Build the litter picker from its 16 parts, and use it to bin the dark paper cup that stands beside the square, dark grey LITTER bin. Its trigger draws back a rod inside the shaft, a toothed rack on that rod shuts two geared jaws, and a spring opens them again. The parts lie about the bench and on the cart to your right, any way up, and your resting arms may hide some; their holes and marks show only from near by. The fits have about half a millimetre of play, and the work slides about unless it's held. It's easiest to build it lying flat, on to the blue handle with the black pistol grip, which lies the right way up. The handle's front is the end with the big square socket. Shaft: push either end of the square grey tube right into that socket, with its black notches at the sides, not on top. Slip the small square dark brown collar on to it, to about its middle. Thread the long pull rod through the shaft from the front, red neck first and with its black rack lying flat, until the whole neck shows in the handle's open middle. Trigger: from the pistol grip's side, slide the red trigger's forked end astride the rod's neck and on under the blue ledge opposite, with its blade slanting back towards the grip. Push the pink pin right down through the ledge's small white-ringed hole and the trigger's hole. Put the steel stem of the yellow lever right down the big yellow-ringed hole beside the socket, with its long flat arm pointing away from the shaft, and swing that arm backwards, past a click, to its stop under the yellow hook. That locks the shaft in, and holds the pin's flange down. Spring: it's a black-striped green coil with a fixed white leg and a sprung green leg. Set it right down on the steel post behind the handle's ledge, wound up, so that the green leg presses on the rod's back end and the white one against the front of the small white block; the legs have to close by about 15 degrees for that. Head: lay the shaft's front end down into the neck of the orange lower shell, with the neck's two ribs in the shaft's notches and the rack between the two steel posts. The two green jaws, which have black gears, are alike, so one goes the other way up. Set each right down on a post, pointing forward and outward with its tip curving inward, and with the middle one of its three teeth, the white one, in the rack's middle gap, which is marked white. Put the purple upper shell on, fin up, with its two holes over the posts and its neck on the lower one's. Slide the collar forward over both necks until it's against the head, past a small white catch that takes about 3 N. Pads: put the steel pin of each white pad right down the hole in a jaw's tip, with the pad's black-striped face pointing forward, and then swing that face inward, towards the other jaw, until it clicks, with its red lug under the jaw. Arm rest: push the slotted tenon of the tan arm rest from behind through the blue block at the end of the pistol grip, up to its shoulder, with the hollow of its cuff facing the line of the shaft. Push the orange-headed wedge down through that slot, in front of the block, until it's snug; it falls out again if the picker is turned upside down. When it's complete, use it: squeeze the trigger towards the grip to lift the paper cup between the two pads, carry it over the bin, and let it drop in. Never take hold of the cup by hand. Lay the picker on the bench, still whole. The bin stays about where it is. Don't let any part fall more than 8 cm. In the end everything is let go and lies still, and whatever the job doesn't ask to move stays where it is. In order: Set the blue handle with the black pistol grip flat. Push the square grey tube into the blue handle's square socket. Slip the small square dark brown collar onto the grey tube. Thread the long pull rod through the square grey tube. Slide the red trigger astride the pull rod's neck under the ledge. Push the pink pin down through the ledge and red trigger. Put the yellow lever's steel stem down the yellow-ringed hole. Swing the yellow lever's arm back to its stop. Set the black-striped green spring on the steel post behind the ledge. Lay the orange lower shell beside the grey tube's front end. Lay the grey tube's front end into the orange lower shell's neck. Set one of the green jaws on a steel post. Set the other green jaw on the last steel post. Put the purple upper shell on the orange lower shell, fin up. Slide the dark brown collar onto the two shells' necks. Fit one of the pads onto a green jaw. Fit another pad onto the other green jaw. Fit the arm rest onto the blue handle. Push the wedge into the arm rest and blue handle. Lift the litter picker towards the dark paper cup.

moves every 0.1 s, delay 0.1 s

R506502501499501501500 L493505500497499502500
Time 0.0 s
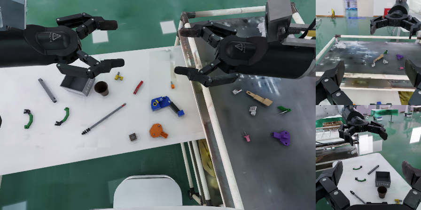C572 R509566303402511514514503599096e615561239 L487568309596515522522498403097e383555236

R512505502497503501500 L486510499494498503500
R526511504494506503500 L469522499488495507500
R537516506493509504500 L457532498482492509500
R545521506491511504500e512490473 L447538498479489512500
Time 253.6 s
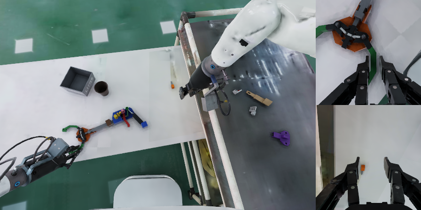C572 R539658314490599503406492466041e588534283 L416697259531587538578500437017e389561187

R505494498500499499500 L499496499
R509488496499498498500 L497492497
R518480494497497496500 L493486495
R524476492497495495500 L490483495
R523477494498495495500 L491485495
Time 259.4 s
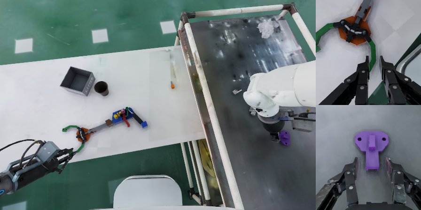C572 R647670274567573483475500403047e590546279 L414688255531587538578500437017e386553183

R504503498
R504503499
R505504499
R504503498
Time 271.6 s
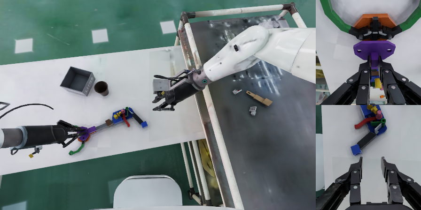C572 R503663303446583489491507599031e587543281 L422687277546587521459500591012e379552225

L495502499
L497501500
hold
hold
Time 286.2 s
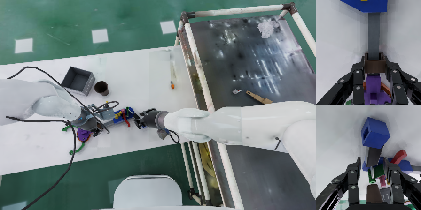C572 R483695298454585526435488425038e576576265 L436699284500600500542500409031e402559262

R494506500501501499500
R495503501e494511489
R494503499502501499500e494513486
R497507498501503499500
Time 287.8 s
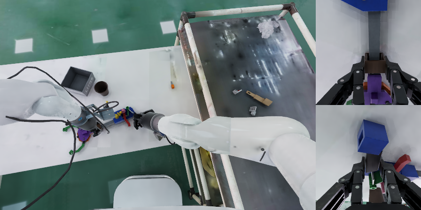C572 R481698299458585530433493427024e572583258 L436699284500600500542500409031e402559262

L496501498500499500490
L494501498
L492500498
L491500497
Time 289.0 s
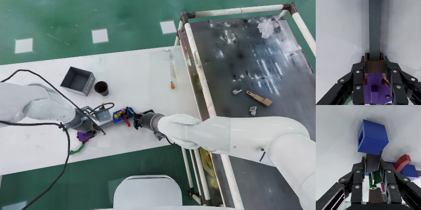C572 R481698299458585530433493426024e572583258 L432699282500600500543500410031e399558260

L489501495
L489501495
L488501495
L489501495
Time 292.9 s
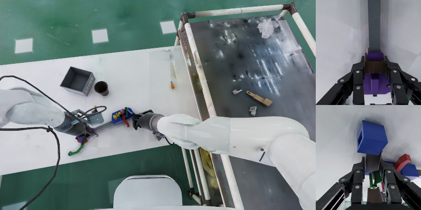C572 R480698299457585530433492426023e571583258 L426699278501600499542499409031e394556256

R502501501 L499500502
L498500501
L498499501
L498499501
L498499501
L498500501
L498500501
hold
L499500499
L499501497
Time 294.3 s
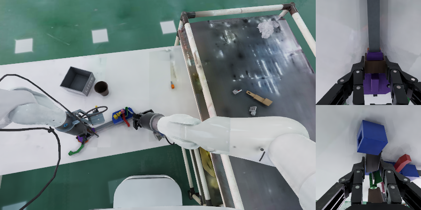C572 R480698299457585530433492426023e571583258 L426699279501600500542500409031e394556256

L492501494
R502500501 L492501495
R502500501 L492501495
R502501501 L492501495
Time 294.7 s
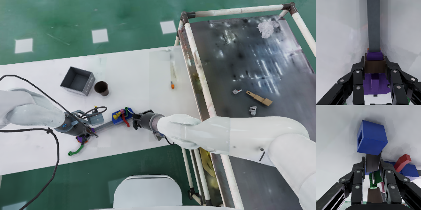C572 R480698299457585530433492426023e571583258 L426699278501600500541500409031e394556256

R502501501 L493501495
R502501501 L493501495
R502501501 L493501495
R502501501 L493501495
R503501501 L493501495
R503501501 L495501496
R502501501 L497501497
R502501501 L499501498
R502501501 L501501499
R502501501
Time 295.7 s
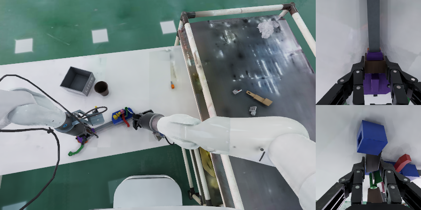C572 R480698299457585530433492426023e571583258 L426699278500600500542500409031e394556256

R502501501
R502500500
R502501500
R502501500
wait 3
L501500500
L502500500
L504500501
L505500502
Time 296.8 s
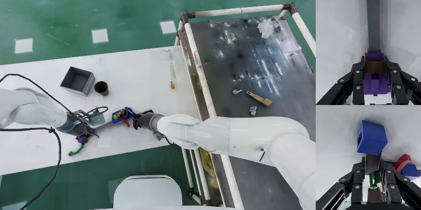C572 R480698299457585530433492426023e571583258 L426699278500600499542499409031e395556257

L506500503
L506500503
L506499503
L506499503
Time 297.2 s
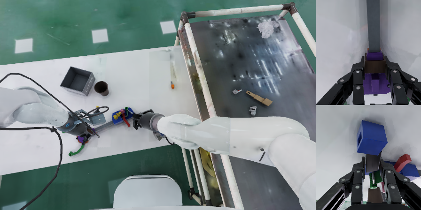C572 R480698299457585530433493426023e572583258 L426699278499600499542499409031e396557257

L506499503
L506499503
L506500503
L505500502
L505500502
L504500502
L503500501
L503500501
L502500501
L502500501
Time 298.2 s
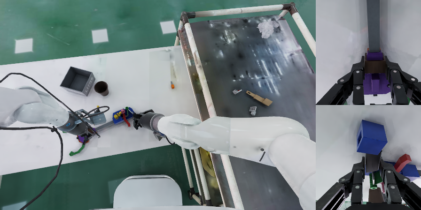C572 R481698299458585530433493426023e572583258 L427699279499600499542499409031e396557258

L502500501
hold
hold
hold
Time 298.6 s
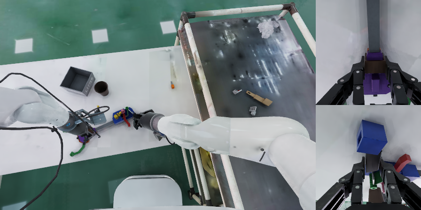C572 R481698299458585530433493426023e572583258 L427699279499600499542499409031e396557258

hold
L501499500499500499518
L501499500499500499518
L500499501500500500516
L496500499500500501506
L497500498
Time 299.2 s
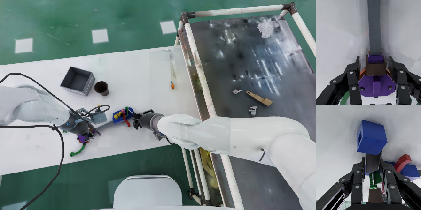C572 R481698299458585530433493426023e572583258 L428699279501600499542499409047e396557258

L497500497
L498500498
L498500499
hold
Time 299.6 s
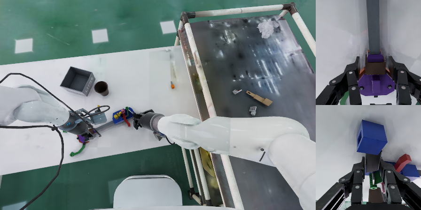C572 R481698299458585530433493426023e572583258 L428699279500600499541499409048e396557258

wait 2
L499496500
L499492500498500500500
R499499500500500500514 L502483501496500500500
R499499500500500500512 L503477502494499501500
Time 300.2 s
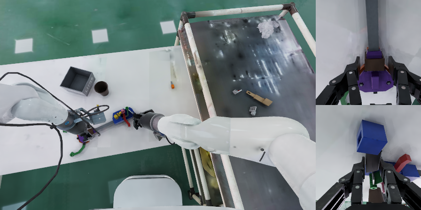C572 R481698299458585530432493427024e572583258 L427696278500600496541497409048e397555259

R497498500500499501509 L510477504495499506500
R495497500 L514479507496499510500
R497497501e501504494 L516487506498502510500
R498498501e501504493 L511493505500501509500
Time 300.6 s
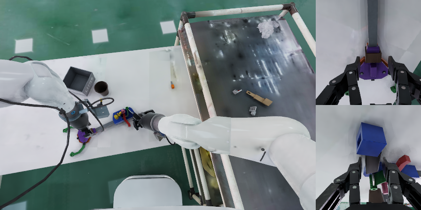C572 R481698299458585530433493426034e572583258 L430688280491599490544495410048e403552268

R502493495497499502500 L505498502500501506500
R505487494495496504500 L504499503
R510478499492498507500
R513473500488502509500
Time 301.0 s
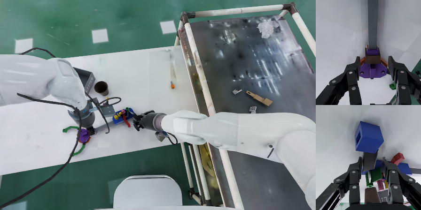C572 R482695295453585523436485425034e576579261 L431687281484598489544497410048e411554273

R510474504484513510500
R506476510482523511500
R501481507479528511500
R502485505477531510500
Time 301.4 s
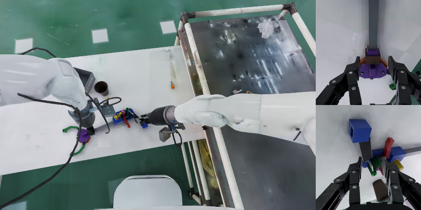C572 R485687294446583513425459448034e585569267 L432687281484598489544498410048e411554273

R500488507478532509505e511506487
R499491505478532508505e509511483
R501498499477532507500
R501499499478532507500
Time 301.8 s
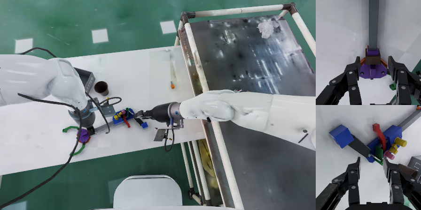C572 R486683296442581512419441504038e588570264 L432687281484598489544498410048e411554273

R500498501479532507500
R501499500479531507500
R500499501478531508500
R500499501478532508500
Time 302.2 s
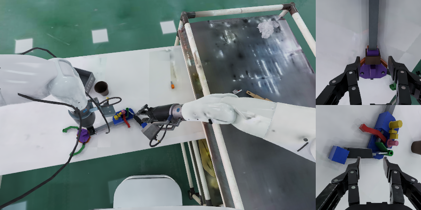C572 R486683295440579513440445559039e590574258 L432687281484598489544498410048e411554273

R501499501477533508500
R501499500477532508500
R501501501477532508500
R501503501478532508500
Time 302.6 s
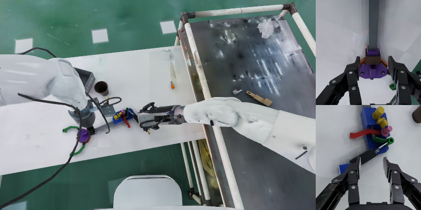C572 R486683295439578515484469594039e590578253 L432687281484598489544498410048e411554273

R501506501479532507500e495517476
R500508500479532507500
R498509498481530507500
R498510498482528506500
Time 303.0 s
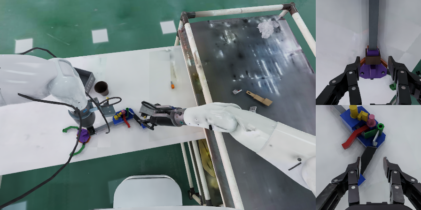C572 R487686296440578519533502594039e589583245 L432687281484598489544498410048e411554273

R498507499488520504500
R497503500493513503500
R498500500497506502500
hold
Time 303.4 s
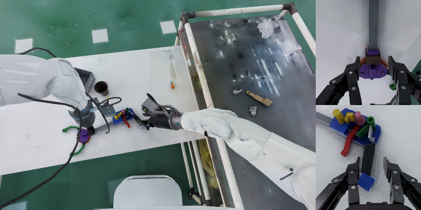C572 R487689296442578522557520580039e586587239 L432687281484598489544498410048e411554273

R500498503
R500498503
R501498503
R500499502
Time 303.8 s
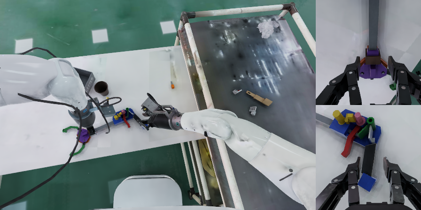C572 R487689296441578522557520580039e586587239 L432687281484598489544498410048e411554273

hold
hold
hold
hold
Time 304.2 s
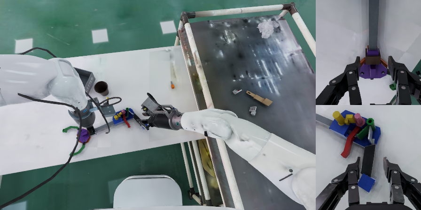C572 R487688296441578522557520580039e585587239 L432687281484598489544498410048e411554273

hold
L497503498500501499500
L494507497
L490513494501502500500
L491515495501502500500
L494511495
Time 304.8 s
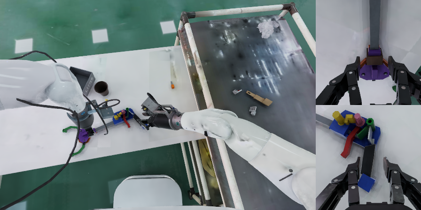C572 R487688296441578522557520580039e585587239 L429690280484598491542498409048e410555271

L497509498
L498510498501501499500
L498510498
L498508498
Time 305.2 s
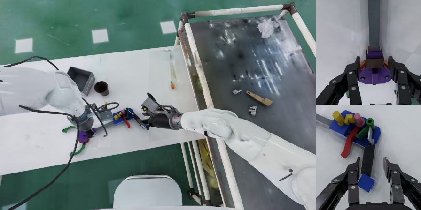C572 R487688296441578522557520580039e585587239 L428694279484598492541499409048e409557269

L498505499
L499506498
L500507498
L500508498
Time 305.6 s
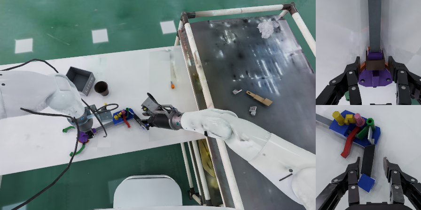C572 R487688296441578522557520580039e585587239 L427696279484598492541499409048e409558268

L501505499501500500460
L501502499501500500460
L502500499500501500461
L501500499499500500469
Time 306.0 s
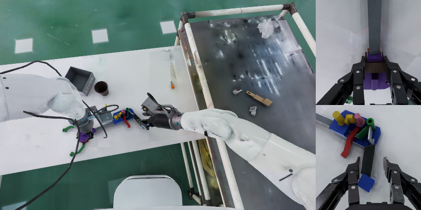C572 R487688296441578522557520580039e585587239 L427698279484598493541500409031e409559268

L501500499499500500469
L501500499500500499469
hold
hold
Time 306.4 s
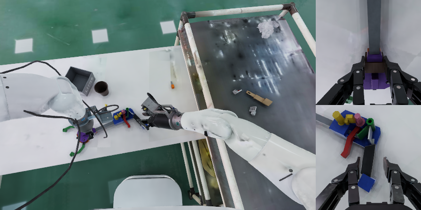C572 R487688296441578522557520580039e585587239 L427698279484598493541500409031e409559268

hold
hold
R498504499
R495507499
R491510500
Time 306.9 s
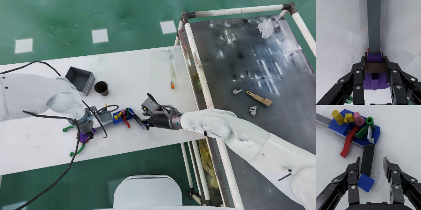C572 R487689296442578523557520580039e585588239 L427698279484599493540500409031e409559268

R488510500
R490507500
R491505502
R493505503
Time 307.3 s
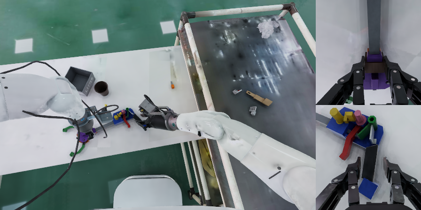C572 R484693296442578522557520580039e581589239 L427698279485599493541500409031e409559268

R493505503
R493504503
R495502502
R495502502
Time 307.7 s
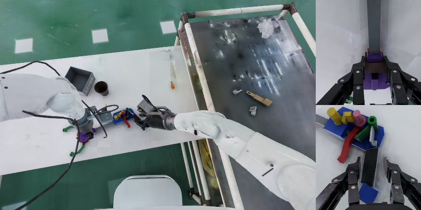C572 R482696297442578522557520580039e579590240 L427698279485599493541500409031e409559268

R495504502
R495503501
R496501501500501500481
R498499501501501500481e502498504
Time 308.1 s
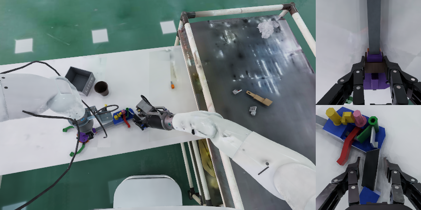C572 R481697297442578522557520580036e577590241 L427698279485599493541500409031e409559268

R499499500501500500486e504497504
R501499501501499500494
R500500500500500500494
R500500500500500500494
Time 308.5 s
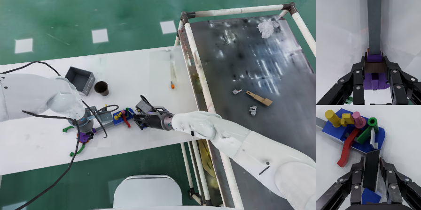C572 R480697298442578523558519579027e577590242 L427698279485599493541499409031e409559268

R499500500500500500504
hold
hold
hold
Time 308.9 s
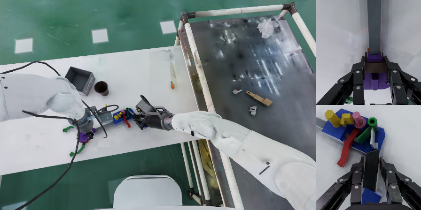C572 R480697298442578523558520579027e577590242 L427698279485599493541499409031e409559268

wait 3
L499500500500498500490
L499500500500496501490
L497500499500496501490
L495500498
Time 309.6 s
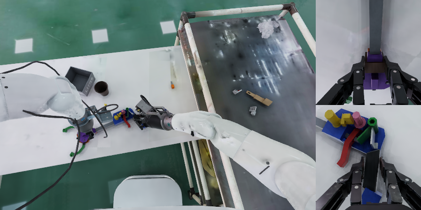C572 R480697298442578523558520579027e577590242 L427698279485599492543500410031e409559268

L495500497
L494500497
L495500498
L496500498
